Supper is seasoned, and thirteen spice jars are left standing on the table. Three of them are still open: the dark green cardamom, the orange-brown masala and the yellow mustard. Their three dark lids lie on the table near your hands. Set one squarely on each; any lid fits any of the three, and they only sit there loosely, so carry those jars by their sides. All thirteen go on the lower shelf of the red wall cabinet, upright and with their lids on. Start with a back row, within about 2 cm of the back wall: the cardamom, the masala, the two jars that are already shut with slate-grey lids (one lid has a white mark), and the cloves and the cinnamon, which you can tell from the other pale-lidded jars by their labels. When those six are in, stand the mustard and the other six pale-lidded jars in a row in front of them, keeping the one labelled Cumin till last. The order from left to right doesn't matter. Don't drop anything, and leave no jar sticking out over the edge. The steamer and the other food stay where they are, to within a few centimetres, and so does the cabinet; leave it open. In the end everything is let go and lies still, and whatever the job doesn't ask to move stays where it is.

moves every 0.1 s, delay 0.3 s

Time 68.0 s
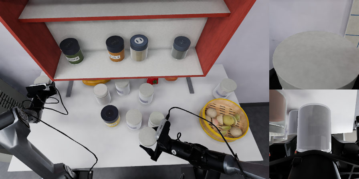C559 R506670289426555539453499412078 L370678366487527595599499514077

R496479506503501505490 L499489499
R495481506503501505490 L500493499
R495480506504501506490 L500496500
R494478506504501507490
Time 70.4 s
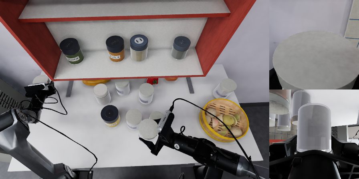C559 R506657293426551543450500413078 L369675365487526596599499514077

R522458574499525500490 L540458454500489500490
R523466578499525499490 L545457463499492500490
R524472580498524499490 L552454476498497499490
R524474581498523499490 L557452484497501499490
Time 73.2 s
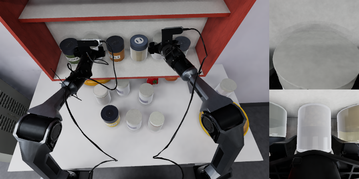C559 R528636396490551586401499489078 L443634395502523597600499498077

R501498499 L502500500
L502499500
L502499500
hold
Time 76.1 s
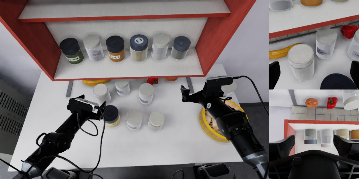C559 R559636331487550585401498486099 L451650321532544584593500464098

R500504497 L511536498498505500500
R501504498 L508521504
R501504498 L506511502
R500504498 L501506500
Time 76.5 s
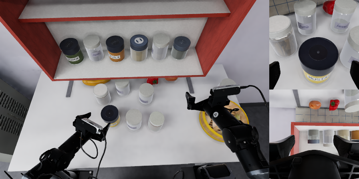C559 R562637326488549587401499487099 L456665308541550576588500452098

R500503499 L498505500
L498506500
L498506500
L498505500
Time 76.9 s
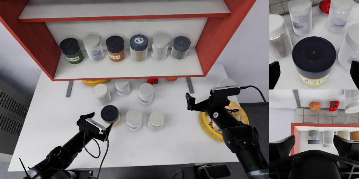C559 R562638325488549586401499487099 L458667309544549575586500449098

L498503500
hold
hold
hold
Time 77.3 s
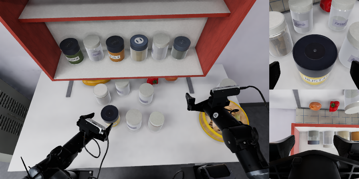C559 R562638325488549586401499487099 L458668309544550575587499450098

hold
L505511507
L510523515
L514531521
L515532525
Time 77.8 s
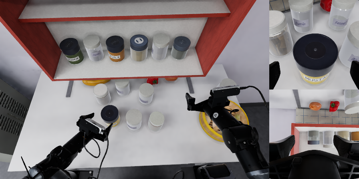C559 R562638325488549586401499487099 L457669309544551575587499450098

L515531524
L515527523504500499500
L514518520504500498500
L511511517504500498500
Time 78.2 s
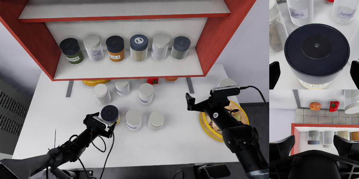C559 R562638325488549586401499487099 L461682315542554573587499450098

L508504512503500499460
L505499508503500500460
L503497505502500500460
L503497504502500500460
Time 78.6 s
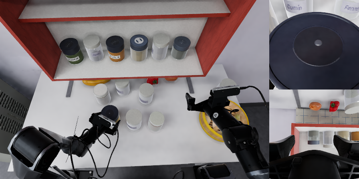C559 R562638325488549586401499487099 L464689320543552574587499450091

L503497504502500500460
L503497504
L503489504
L502482504
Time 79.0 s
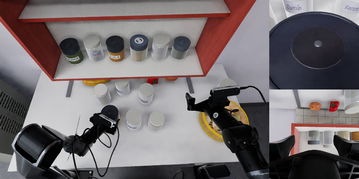C559 R562638325488549586401499487099 L464690321543552574587499450084

L502474504
L504466505503501499490
L505470507504501498490
L504478506504501497490
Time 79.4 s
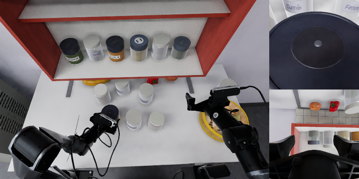C559 R562638325488549586401499487099 L464689321542554573587499450084

L503485505504500497490
L503486504504501498490
L503486505505500497490
L504486505505501497490
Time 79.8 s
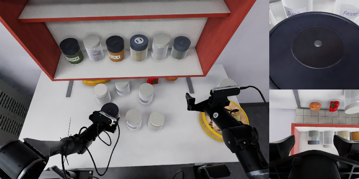C559 R562638325488549586401499487099 L464685321542555572587499450084

L503487505504500497490
L503489505504500498490
L502492503503500498490
L501496502
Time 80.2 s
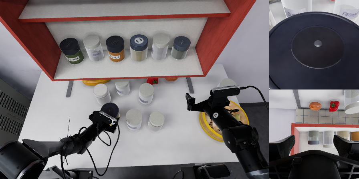C559 R562638325488549586401499487099 L465684321542554572587500450084

hold
hold
hold
hold
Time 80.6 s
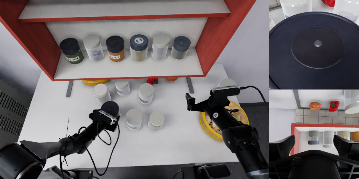C559 R562638325488549586401499487099 L465681322543551574586500450084

L504486505
L508472510500501500490
L515453518
L518442522498502501490
L520436525497501502490
L520434527497500502490
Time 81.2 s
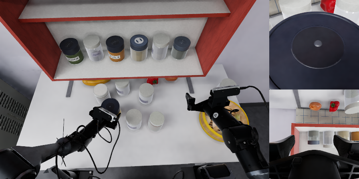C559 R562638325488549586401499487099 L467675325544549575586500449084

L520437531497497502490
L520439534497495501490
L522450540497493501490
L522463546497491501490
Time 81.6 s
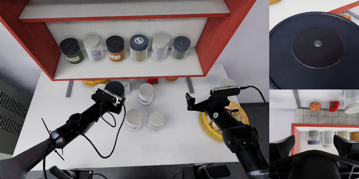C559 R562638325488549586401499487099 L474652335545549575586500449084

L521479553496488501490
L521489558496487502490
L518501554497486501490
L516510548497486501490
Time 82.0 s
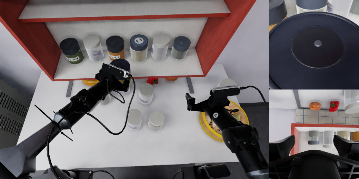C559 R562638325488549586401499487099 L481634348541547578589499454084

L510519534498489501490
L505523523498491502490
L501523511499494502490
L500521505499496502490
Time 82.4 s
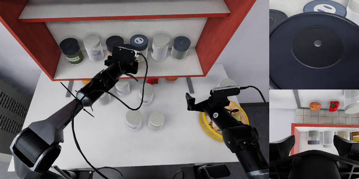C559 R562638325488549586401499487099 L487633369529549582595498468084

L499512501
L499507499
L500504498
L500503497
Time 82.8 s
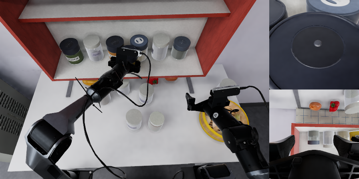C559 R562638325488549586401499487099 L488640374523550583597498474084

L500504497
L499503498
L498502499
L497502500
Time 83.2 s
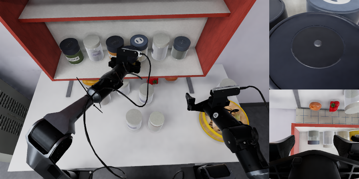C559 R562638325488549586401499487099 L489641374524550583596498474084

L497502500
L498501500
hold
hold
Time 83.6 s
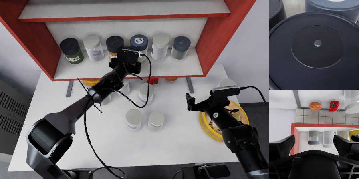C559 R562638325488549586401499487099 L489641373523550583597499474084

hold
hold
R488513484499494499500 L500500500500500500514
R476526468497488498500 L500500500500500500513
R465539453495480498500 L497494489500500500511
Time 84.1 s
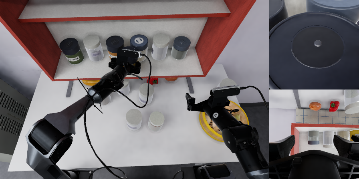C559 R562638325488549586401499487099 L488642373522551583597499475084

R460546445494476498500 L493491478
R456551444495471498500 L489493469
R453552445496468499500 L485498466496499501500
R456550462497472499500 L473509461493500503500
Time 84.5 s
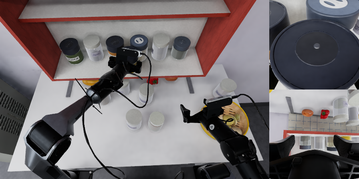C559 R556645317480552583403500476099 L488639373523549584597499474096

R458545477499476500500 L463518457491501504500
R467530497501485501500 L451532452489502504500
R475520509502492502500 L444542452488502503500
R486508511502498502500 L440549454489501502500
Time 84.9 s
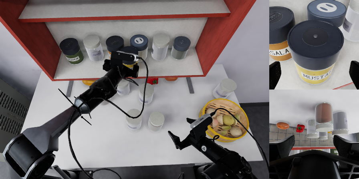C559 R541665298453558567418499443099 L484632360526548584596499471096

R493501508 L440552457490500502500
R497499503 L442556461492498501500
R498500501 L444558465494496501500
L454557477496494501500
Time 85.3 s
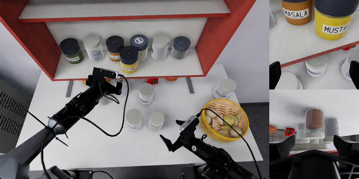C559 R534672298447557563424499436099 L466641344526557578595499469096

L463554487497493501500
L478546504498494500500
L489542515498496500500
L495531513497497500500
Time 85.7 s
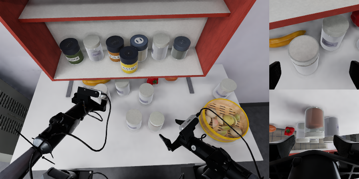C559 R533672299446556563424499435099 L449657333522561576596500472096

L495522506497497500500
L494516500497497500500
L495514498496497500500
L495514497496497500500
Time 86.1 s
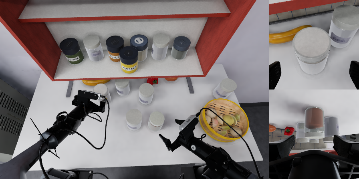C559 R533672299446556563424499435099 L447665336521560577597500474096

L495515496496498500500
L496513496496498500500
L497508498
L498503499
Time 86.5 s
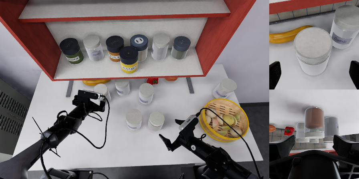C559 R533672299446556563424499435099 L446666336520560577597500475096

hold
hold
hold
hold
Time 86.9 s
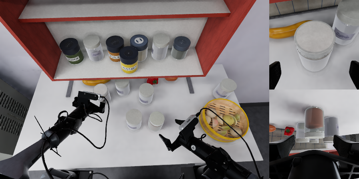C559 R533672299446556563424499435099 L445669336519562576597500476096

R495505507 L503507509
R489511514 L505514519
R484514521 L508519529
R481515524 L511516536503501499500
R479515526 L511514536504501499500
R477514527503500502500 L511513535504501499500
R478511527503500503500 L510510530504501499500
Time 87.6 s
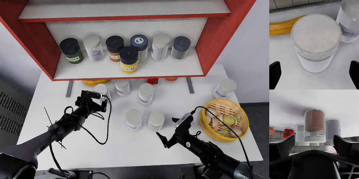C559 R530676302447558562424500436099 L446675339518565574597500477096

R480509526503500503500 L509507527503501499500
R484506521502500502500 L507503521503501499500
R487504516 L506501517503501499500
R492500510502500502460 L505498512503501499460
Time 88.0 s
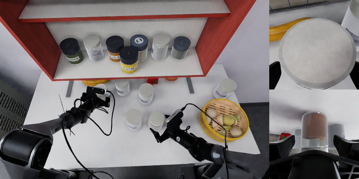C559 R523684310448559562424500435099 L448683349518565574597499477096

R495498506502500502460 L504495509503501499460
R496496504501500502460 L504493507503501499460
R497496503501500501460 L504493506503501500460
R497496503501500501460 L504493506503501500460
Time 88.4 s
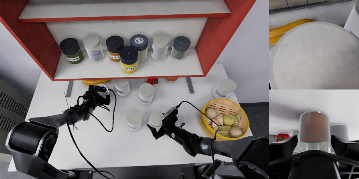C559 R520687314447558562424500435085 L449685353518564574597499477082

R498496503501500501460 L504493506503501500460
R498489503 L503486504
R498482503 L502479502
R500474504501501501490 L503472491
